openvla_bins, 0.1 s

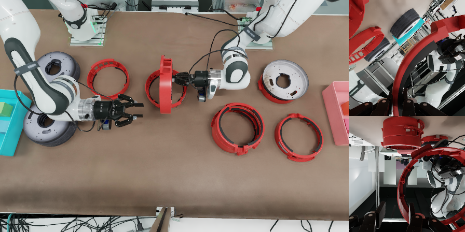R -135 -22 824, 100 0 0, 0 -95 31, 41. L -22 -171 948, -100 -2 -1, -1 48 -88, 17. Camera 1056, 0 -33 -95

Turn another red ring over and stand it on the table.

128 128 128 128 128 128 121 128 128 128 128 128 128 0
